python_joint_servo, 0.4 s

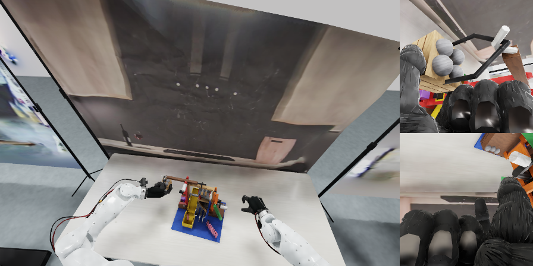R joints -63 3 31 -121 2 10 -14, 419 -276 226, 15 69 -71, -98 22 1, 30, tips -7 -120 184, -10 -167 184, -4 -125 121, 9 -127 111, 20 -126 101. L joints 43 -30 -29 -84 137 10 53, 534 191 228, 80 -19 -56, -21 -98 3, 51, tips -7 109 190, -10 177 188, 1 125 124, 13 124 111, 23 124 101. Camera -57 -39 1274, 71 3 -71, 5 -100 1
right.servo_j([-1.093, 0.057, 0.549, -2.115, 0.041, 0.177, -0.251])
right.gripper.move(0.030)
right.move_thumb(-0.007, -0.120, 0.184)
right.move_index(-0.010, -0.167, 0.184)
right.move_middle(-0.004, -0.125, 0.121)
right.move_ring(0.009, -0.127, 0.111)
right.move_little(0.020, -0.126, 0.101)
left.servo_j([0.759, -0.528, -0.503, -1.460, 2.384, 0.166, 0.932])
left.gripper.move(0.051)
left.move_thumb(-0.007, 0.109, 0.190)
left.move_index(-0.010, 0.177, 0.188)
left.move_middle(0.001, 0.125, 0.124)
left.move_ring(0.013, 0.124, 0.111)
left.move_little(0.023, 0.124, 0.101)

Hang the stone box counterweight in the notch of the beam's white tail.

right.gripper.move(0.034)
right.move_thumb(-0.007, -0.121, 0.184)
right.move_little(0.020, -0.126, 0.100)
left.servo_j([0.768, -0.533, -0.496, -1.448, 2.391, 0.174, 0.927])
left.gripper.move(0.001)
